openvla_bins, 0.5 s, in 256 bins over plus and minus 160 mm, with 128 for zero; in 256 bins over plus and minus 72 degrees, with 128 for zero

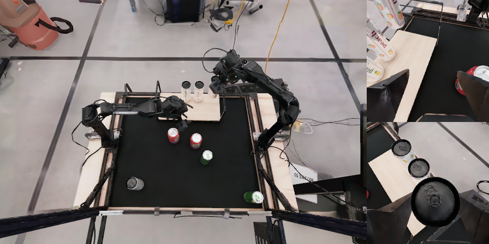R 176 -221 939, -43 -1 90, 64 -71 30, 58. L 23 -37 944, 73 7 68, 27 88 -39, 71. Camera 1032, 0 -40 -92

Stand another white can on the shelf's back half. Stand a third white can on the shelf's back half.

129 136 184 128 126 125 137 156 222 93 129 146 185 231
